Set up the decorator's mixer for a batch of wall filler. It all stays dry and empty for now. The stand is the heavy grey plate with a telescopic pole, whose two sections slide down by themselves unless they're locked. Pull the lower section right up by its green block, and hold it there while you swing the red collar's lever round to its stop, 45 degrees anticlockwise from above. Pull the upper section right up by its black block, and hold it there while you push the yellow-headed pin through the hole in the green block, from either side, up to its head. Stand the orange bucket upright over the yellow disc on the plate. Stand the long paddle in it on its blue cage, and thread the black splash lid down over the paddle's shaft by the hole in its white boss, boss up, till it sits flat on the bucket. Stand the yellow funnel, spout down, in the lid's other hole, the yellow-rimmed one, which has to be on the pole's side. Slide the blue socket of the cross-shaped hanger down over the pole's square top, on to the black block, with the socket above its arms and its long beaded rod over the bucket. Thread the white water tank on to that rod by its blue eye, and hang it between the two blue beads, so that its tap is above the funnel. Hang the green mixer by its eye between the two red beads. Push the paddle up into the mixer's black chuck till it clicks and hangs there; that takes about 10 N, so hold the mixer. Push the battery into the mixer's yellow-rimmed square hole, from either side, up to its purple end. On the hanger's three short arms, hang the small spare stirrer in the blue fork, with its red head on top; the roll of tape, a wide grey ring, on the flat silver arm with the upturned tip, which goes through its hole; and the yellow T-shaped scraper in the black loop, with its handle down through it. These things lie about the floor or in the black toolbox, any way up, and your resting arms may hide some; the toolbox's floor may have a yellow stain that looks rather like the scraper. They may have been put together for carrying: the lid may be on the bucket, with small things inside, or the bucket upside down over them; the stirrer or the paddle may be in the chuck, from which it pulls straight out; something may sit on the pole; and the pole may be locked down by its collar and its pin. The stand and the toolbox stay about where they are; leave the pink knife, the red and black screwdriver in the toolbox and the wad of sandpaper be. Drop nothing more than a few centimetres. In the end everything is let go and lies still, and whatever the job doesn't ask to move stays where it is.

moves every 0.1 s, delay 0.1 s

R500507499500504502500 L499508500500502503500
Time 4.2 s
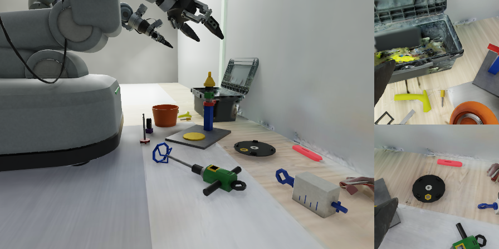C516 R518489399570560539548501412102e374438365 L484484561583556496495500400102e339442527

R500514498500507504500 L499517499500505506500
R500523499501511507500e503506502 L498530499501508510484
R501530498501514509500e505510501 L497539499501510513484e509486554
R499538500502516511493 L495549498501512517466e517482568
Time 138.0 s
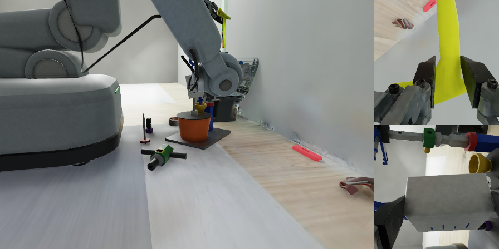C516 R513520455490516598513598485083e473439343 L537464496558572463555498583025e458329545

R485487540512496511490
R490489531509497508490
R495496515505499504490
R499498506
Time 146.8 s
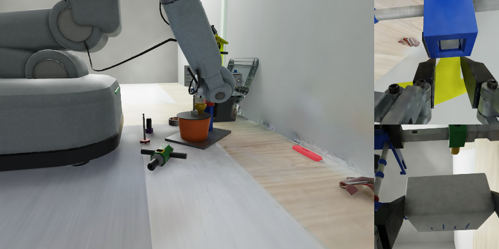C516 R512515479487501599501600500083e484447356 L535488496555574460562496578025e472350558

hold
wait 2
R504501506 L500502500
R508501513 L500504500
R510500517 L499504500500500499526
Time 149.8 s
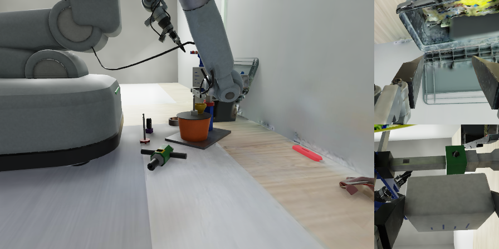C516 R520517491487501599501600499083e496447369 L495491574557582499497503600049e426343581

Re506496504 L446552502489484509500
L449555484489487510500
L453555474489489511500
L460551462489493511500
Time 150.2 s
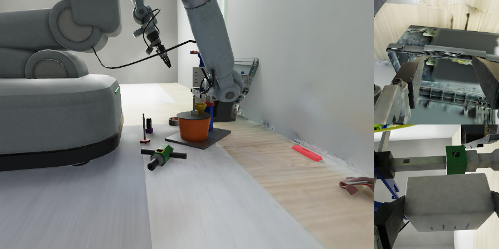C516 R520517491487501599501600499083e497446369 L474512573546589498475515596049e422358591

L465549456489495510500
L469545449490498510500
L471543446491500511500
Re505496504 L476538442492503510500
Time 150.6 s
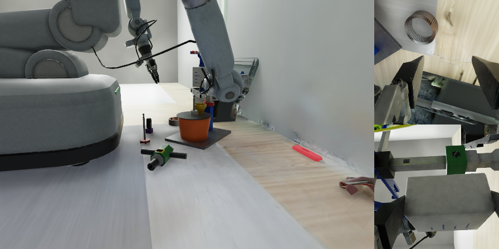C516 R520517491487501599501600499083e497445369 L459531554532594487467524591049e412381598

Re506496504 L480531448493503509500
L492518467496500505500
L496519461498504505500
L489525446498511509500
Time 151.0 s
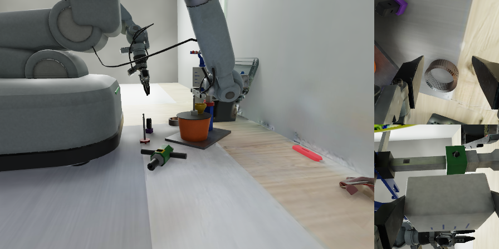C516 R520517491487501599501600499083e499444370 L451543536518596479469526591049e380415592

L487526434500517510500
L494523439504522508500
L504515451506523505500e532559477
L511510464508522501500e553539495
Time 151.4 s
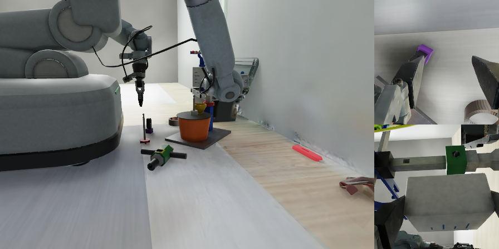C516 R520517491487501599501600499083e499444370 L445553514499598481490519598049e380444580

Re504497504 L519504476510520498500
Re505497504 L522500479510519497500
L521497485508515497500e551515498
L517497490507511497500e541509498
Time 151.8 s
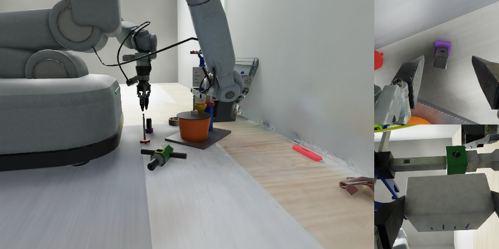C516 R520517491487501599501600499083e500443371 L452555504498600496517505598049e399456577

L510499495504506498500
L503500496
hold
hold
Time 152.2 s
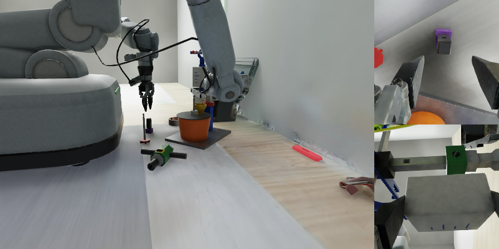C516 R520517491487501599501600499083e500443371 L455554503501600501524499597049e409458577

hold
R500501500500499501519 L500513498500503500500
R500501500500499501519 L500526498500505500500
R501501500500500500517 L498532500500504501494e518502499
R500501499499500500506 L499531501501502501494e522501500
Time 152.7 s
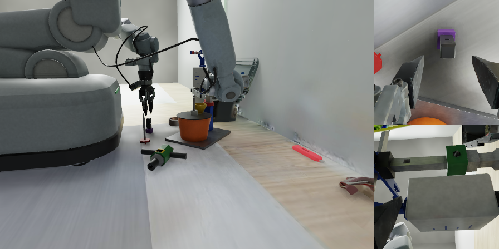C516 R520517491486500599500600500097e500443371 L455561502501600500528500596049e410459576

R501501489 L502524503501501500494
R503501479 L500517501
R504502468 L500508501501500500460
R505502463 L500502499501500500460e520494505
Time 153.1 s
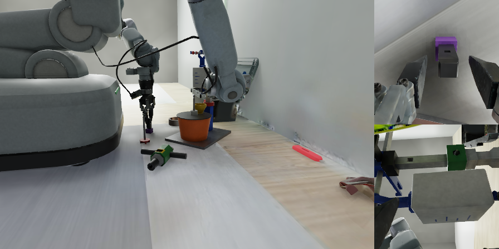C516 R521516486486500599500600500100e499442369 L455569502500600500530499595037e416459576

R497501460500500496500 L500500499500500500469e525491507
R488499461502500493500 L502500503501501500483
R469495465503500490482 L501500502500500500483
R456493468504500487482 L500500500500500500483e514494504
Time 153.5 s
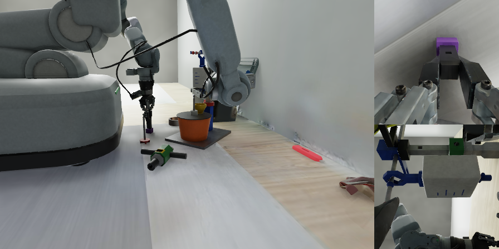C516 R519515471486499599509600502098e495439361 L455570502500600501530499596018e422458577

R446489474505500486469e468496465 Le518492504
R443488480505499486478e465497467
R446486485506500486479
R449486487506500486489
